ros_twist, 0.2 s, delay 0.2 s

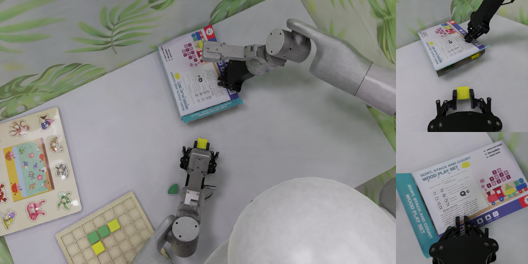R 472 -155 51, 25 45 -86, 89 -45 2, 8. L 334 -22 46, 73 -52 -45, -58 -81 -1, 24. Camera 120 92 1124, 23 -11 -97, -44 -90 0

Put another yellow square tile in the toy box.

right_twist: {linear: {x: -0.003, y: 0.000, z: 0.000}, angular: {x: 0.00, y: 0.00, z: 0.00}}
right_gripper: {position: 0.010}
left_twist: {linear: {x: 0.077, y: -0.021, z: -0.030}, angular: {x: 0.04, y: 0.00, z: 0.69}}
left_gripper: {position: 0.013}
